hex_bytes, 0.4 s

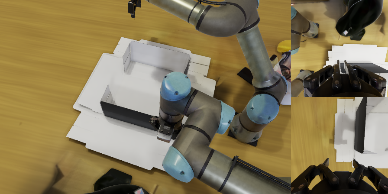R -49 818 1045, 0 100 0, -31 0 -95, 87. L 81 795 341, 0 100 0, -95 0 31, 19. Camera 1070, 0 85 53, 100 0 0

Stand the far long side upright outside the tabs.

6FE9558C07DB8539E60027FE8007FA800800800C83
